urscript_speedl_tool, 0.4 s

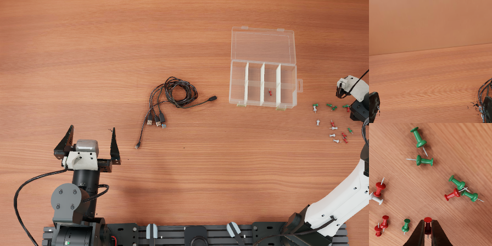R 478 849 282, -3 100 -7, 73 7 68, 7. L -224 708 199, 2 9 100, 99 13 -3, 93. Camera 881, -1 96 30, 100 1 0

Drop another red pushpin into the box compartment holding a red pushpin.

speedl(in_tool([0.001, 0.001, -0.001, 0.00, 0.00, -0.01]), a=5) # right
rq_move(255) # right
speedl(in_tool([0.000, 0.000, 0.000, 0.00, 0.00, 0.00]), a=5) # left
rq_move(0) # left
